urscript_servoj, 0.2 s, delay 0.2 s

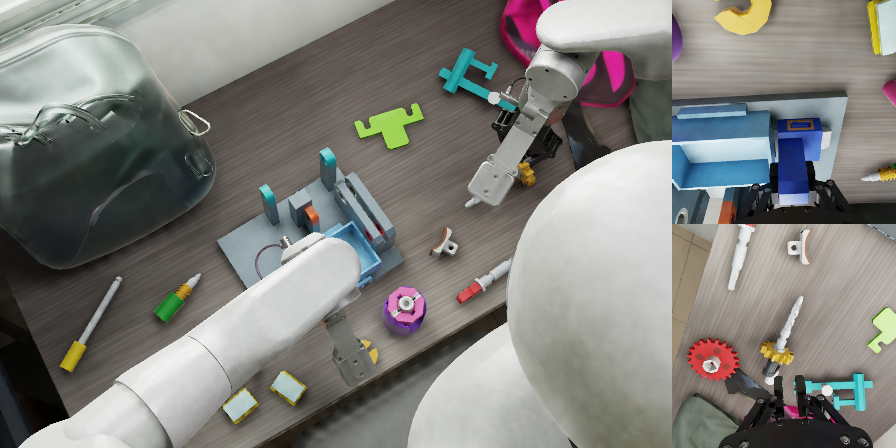R joints 92 64 -117 -117 0 23 64, 315 -247 184, 0 0 -100, 88 48 0, 11. L joints -54 34 97 -102 55 -6 -69, 340 92 68, 27 2 -96, -4 100 1, 24. Camera 52 198 1220, 27 -16 -95, -51 -86 0
servoj([1.6024, 1.1186, -2.0424, -2.0357, 0.0042, 0.4018, 1.1223]) # right
rq_move(214) # right
servoj([-0.9353, 0.5913, 1.6938, -1.7872, 0.9616, -0.0997, -1.2071]) # left
rq_move(168) # left

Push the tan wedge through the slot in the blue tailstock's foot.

servoj([-0.9541, 0.5868, 1.7150, -1.7870, 0.9493, -0.0874, -1.2007]) # left
rq_move(114) # left
